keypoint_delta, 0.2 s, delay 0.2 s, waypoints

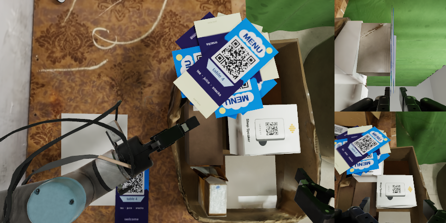R 283 430 -64, -1 87 49, 100 2 -2, 88. L 73 549 26, 87 0 50, 0 -100 0, 19. Camera 859, 4 99 9, 100 -4 0

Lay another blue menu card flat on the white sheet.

R500500500 L504497501498505504498496503
